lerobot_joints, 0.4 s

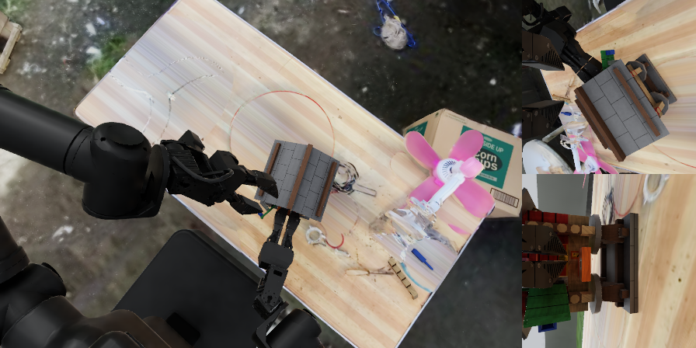R joints -31 -53 69 -133 115 -14 62, 437 -36 129, 87 30 -39, -32 95 0, 8. L joints -139 48 -119 -131 -105 -36 24, 399 24 299, 18 -58 -80, 93 -16 32, 41. Camera 342 -12 985, 14 11 -98, 62 -78 0
{"right_j1.pos": -31.0, "right_j2.pos": -52.6, "right_j3.pos": 69.3, "right_j4.pos": -133.3, "right_j5.pos": 115.2, "right_j6.pos": -13.9, "right_j7.pos": 61.5, "right_grip.pos": 7, "left_j1.pos": -138.7, "left_j2.pos": 48.0, "left_j3.pos": -118.5, "left_j4.pos": -130.8, "left_j5.pos": -104.9, "left_j6.pos": -36.4, "left_j7.pos": 23.9, "left_grip.pos": 38}

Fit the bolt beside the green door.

{"right_j1.pos": -22.9, "right_j2.pos": -51.6, "right_j3.pos": 74.0, "right_j4.pos": -125.8, "right_j5.pos": 137.6, "right_j6.pos": 2.6, "right_j7.pos": 57.4, "right_grip.pos": 0, "left_j1.pos": -138.7, "left_j2.pos": 48.0, "left_j3.pos": -118.5, "left_j4.pos": -130.8, "left_j5.pos": -104.9, "left_j6.pos": -36.4, "left_j7.pos": 23.9, "left_grip.pos": 39}
